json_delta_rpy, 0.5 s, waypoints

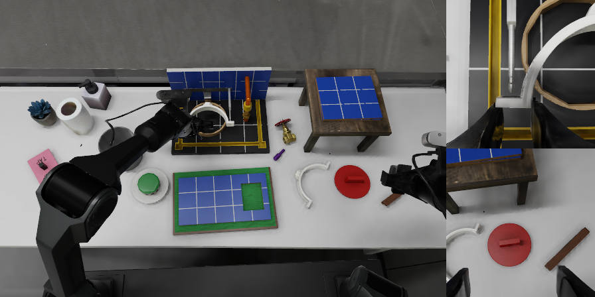R 204 -359 281, 59 -10 -80, -17 -99 0, 57. L 425 104 76, 41 0 -91, 0 -100 0, 21. Camera 3 5 849, 42 -1 -91, -2 -100 0

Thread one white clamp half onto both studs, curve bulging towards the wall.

{"right": {"position": {"x": 0.0, "y": -0.1, "z": 0.0}}, "left": {"position": {"x": 7.6, "y": -0.4, "z": -0.1}, "rotation": {"roll": 0.1, "pitch": 0.1, "yaw": 0.4}, "grip": 0.00}}
